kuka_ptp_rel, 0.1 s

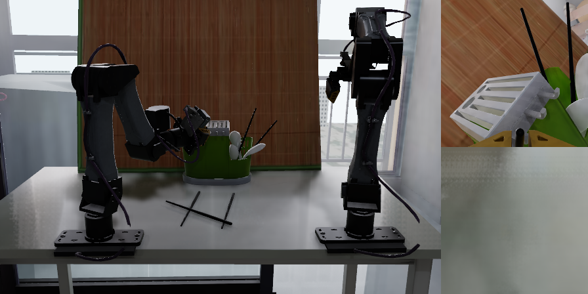R joints -13 77 97 -84 -7 -11, 272 -354 296, 44 2 -90, 0 -100 -2, 93. L joints -29 91 26 68 17 35, 338 63 193, 68 -73 4, -58 -57 -58, 5. Camera -950 37 483, 97 -1 -26, -2 -100 0

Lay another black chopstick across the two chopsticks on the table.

L: PTP_REL {A1 0.58, A2 -3.70, A3 0.26, A4 -4.08, A5 1.90, A6 -0.20}
L: GRIP(0.0)
